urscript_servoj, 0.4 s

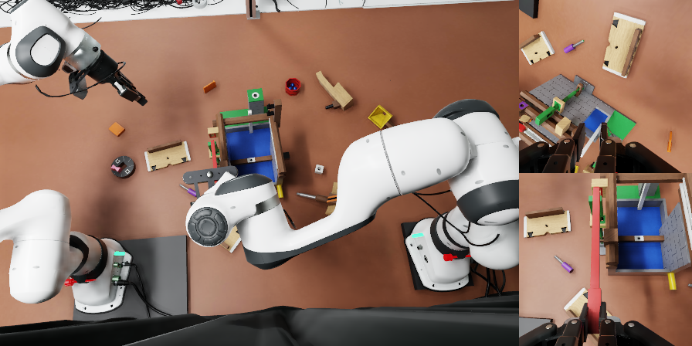R joints 70 21 22 -98 -36 116 102, 108 130 259, 41 5 -91, 9 -100 -1, 15. L joints -90 -41 74 -134 6 119 -143, 427 350 272, -20 -50 -84, 82 39 -42, 21. Camera -165 28 1171, 35 -1 -94, -6 -100 -1
servoj([1.2186, 0.3637, 0.3778, -1.7142, -0.6306, 2.0289, 1.7831]) # right
rq_move(213) # right
servoj([-1.5761, -0.7135, 1.2963, -2.3424, 0.0964, 2.0818, -2.5045]) # left
rq_move(194) # left

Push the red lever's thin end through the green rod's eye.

servoj([1.3156, 0.4909, 0.3600, -1.6409, -0.7443, 1.9956, 1.9323]) # right
rq_move(255) # right
rq_move(195) # left
